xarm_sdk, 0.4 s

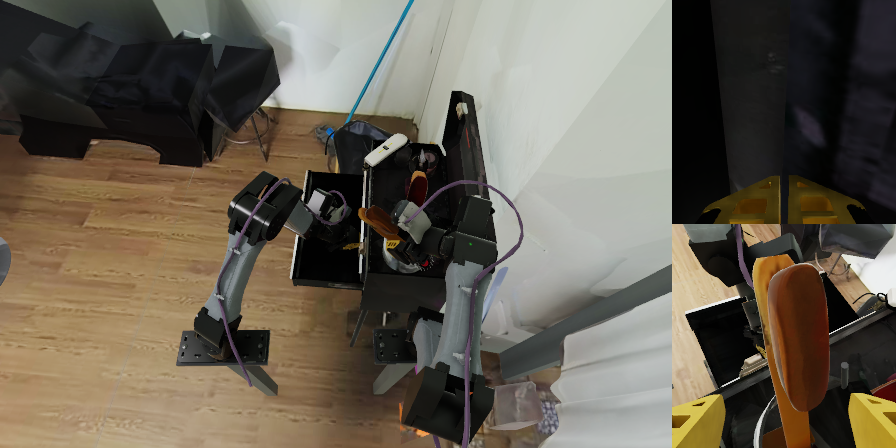R 210 -175 196, 58 57 -58, 79 -56 23, 61. L 319 -105 -64, -4 -83 -56, 1 -56 83, 0. Camera -193 -21 908, 51 -2 -86, -1 -100 1
right.set_servo_cartesian([209.6, -175.4, 195.9, 158.1, -51.1, 72.0])
right.set_gripper_position(555)
left.set_servo_cartesian([318.8, -104.9, -64.0, 124.1, 1.9, -1.8])
left.set_gripper_position(0)

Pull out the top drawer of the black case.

right.set_servo_cartesian([231.8, -154.1, 172.9, 157.7, -50.9, 72.4])
right.set_gripper_position(550)
left.set_servo_cartesian([323.4, -60.0, -49.6, 120.8, 0.7, -3.7])
